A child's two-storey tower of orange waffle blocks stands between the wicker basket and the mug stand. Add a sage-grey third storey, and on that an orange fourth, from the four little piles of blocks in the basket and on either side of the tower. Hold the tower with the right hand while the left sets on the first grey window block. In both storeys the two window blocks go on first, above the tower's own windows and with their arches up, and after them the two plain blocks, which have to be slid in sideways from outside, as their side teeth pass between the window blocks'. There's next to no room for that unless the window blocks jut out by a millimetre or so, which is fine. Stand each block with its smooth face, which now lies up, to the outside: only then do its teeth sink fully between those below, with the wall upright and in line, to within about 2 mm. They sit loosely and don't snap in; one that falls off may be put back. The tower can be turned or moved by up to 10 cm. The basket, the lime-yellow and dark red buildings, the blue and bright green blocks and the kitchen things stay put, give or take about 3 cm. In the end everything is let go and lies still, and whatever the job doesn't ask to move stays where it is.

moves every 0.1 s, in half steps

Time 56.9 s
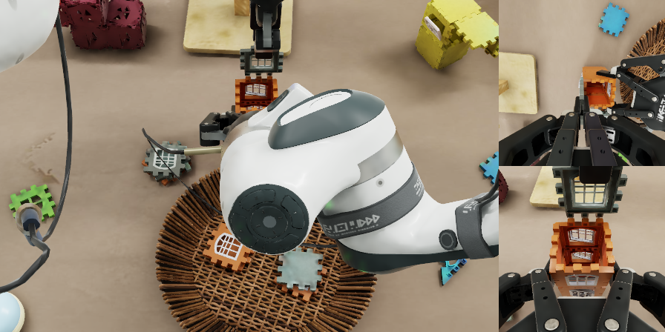C560 R498699392498564577600500502056e588594298 L500680399498600499503499400006e425601309

hold
hold
hold
hold
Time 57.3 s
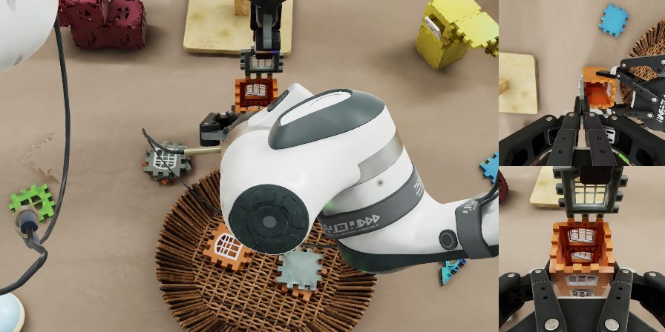C560 R498699392498564577600500502056e588594298 L500680399499600499503499400006e424601308

hold
hold
hold
hold
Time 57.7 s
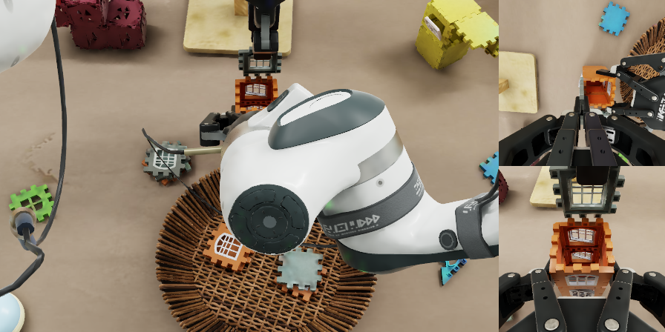C560 R498699392498564577600500502056e588594298 L499680399498600500503500400006e424600308

hold
hold
L504498501
L504498501
L504498501
L504498501
L504498501
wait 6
